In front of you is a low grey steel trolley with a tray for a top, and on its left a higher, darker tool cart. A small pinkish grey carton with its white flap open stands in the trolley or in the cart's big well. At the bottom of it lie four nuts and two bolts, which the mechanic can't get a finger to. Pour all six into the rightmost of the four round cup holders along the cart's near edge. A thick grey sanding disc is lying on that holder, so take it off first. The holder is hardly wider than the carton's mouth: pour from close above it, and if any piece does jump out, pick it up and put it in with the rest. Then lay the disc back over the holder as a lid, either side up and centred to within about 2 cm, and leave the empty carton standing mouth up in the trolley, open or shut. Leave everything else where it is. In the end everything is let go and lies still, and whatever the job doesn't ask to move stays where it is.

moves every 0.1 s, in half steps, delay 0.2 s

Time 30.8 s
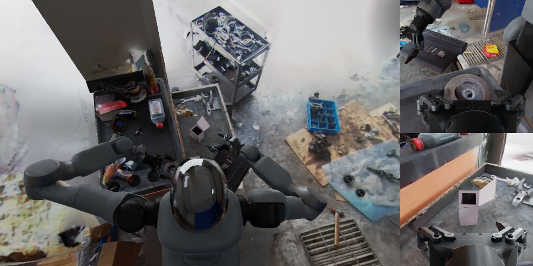C562 R513813410440557556568501573102e617758300 L462791352576563483485492401101e358691307

L445428512
L438416516
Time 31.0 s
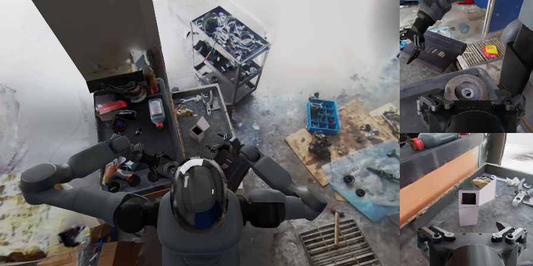C562 R513813410440557556568501573102e617758300 L458786352576562483485491401101e357693301

L449432518
L464454514
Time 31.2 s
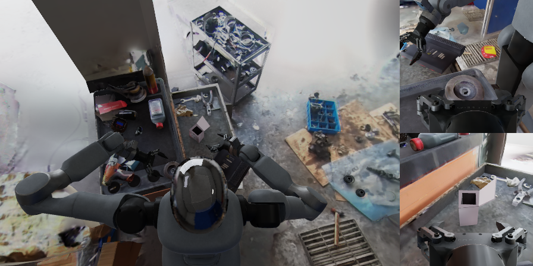C562 R513813410440557556568501573102e617758300 L452777353576562482485490402101e355696293

L483478506
L493492506
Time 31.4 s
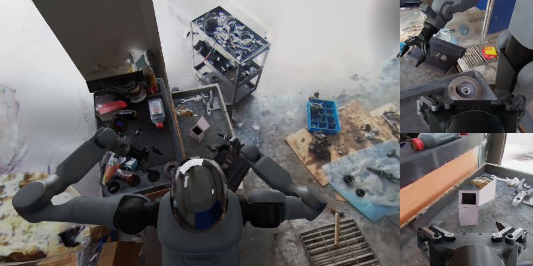C562 R513813410440557556568501573102e617758300 L448772354576562483485491401101e355699289

hold
hold
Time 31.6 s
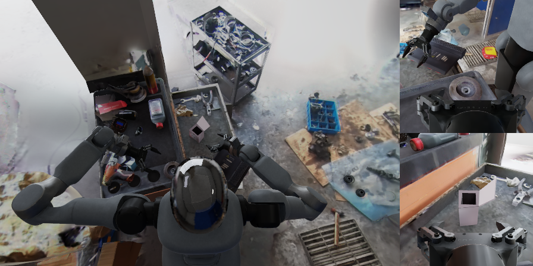C562 R513813410440557556568501573102e617758300 L448771354576562484486492401101e355700288

hold
hold
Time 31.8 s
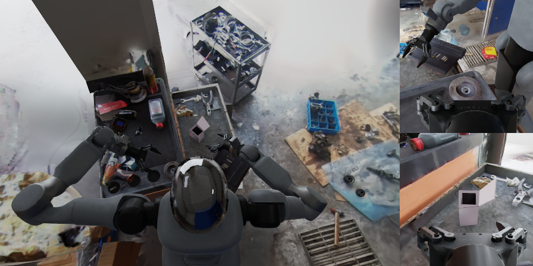C562 R513813410440557556568501573102e617758300 L448771354576562484486492401101e355700288

hold
hold
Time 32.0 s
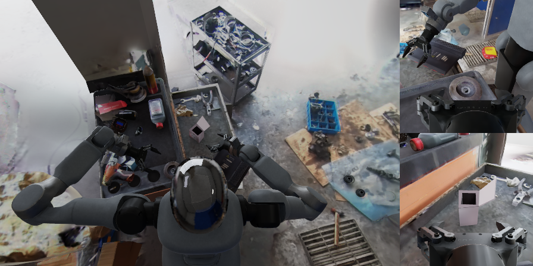C562 R513813410440557556568501573102e617758300 L448771354576563484486492401101e355700288

hold
hold
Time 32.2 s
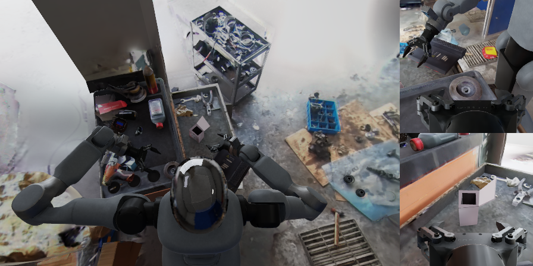C562 R513813410440557556568501573102e617758300 L447771354576563484486492401101e355700288

hold
hold
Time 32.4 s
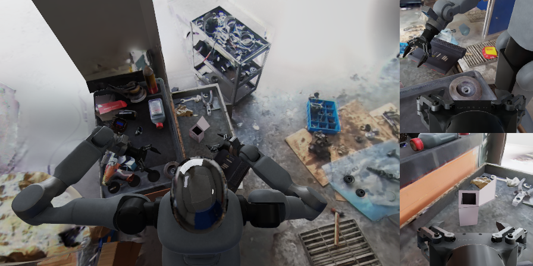C562 R513813410440557556568501573102e617758300 L447771354576563484486492401101e355700288

hold
hold
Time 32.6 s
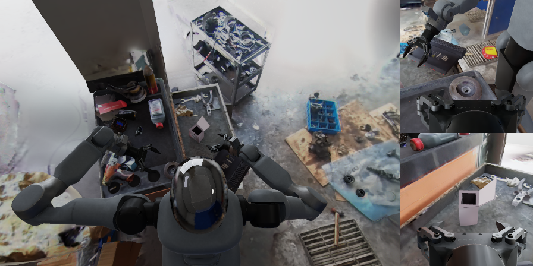C562 R513813410440557556568501573102e617758300 L447771355576563484486492401101e355700288

hold
hold
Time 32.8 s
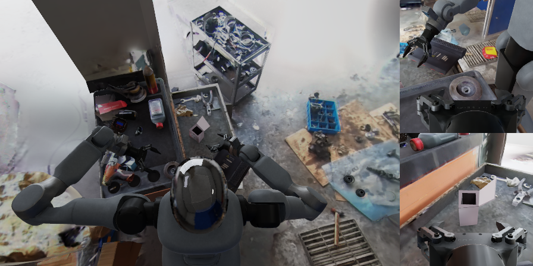C562 R513813410440557556568501573102e617758300 L447771355576563484486492401101e355700288

done
